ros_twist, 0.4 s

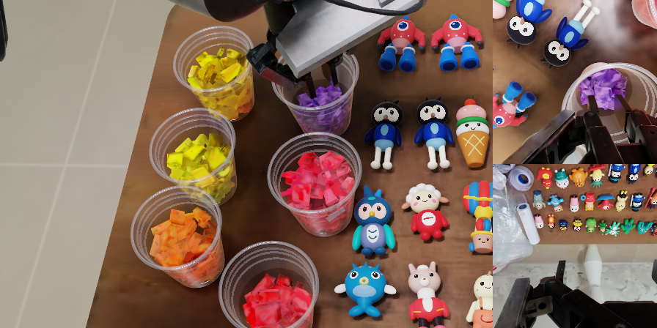R 346 -365 401, 48 -2 -88, 0 100 -2, 88. L 530 127 72, 0 0 -100, -62 79 0, 24. Camera 9 -16 754, 50 25 -83, 14 -97 -21

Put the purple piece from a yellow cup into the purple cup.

right_twist: {linear: {x: 0.000, y: 0.000, z: 0.000}, angular: {x: 0.00, y: 0.00, z: 0.00}}
right_gripper: {position: 0.088}
left_twist: {linear: {x: -0.002, y: 0.004, z: 0.145}, angular: {x: -0.01, y: 0.01, z: -0.15}}
left_gripper: {position: 0.025}
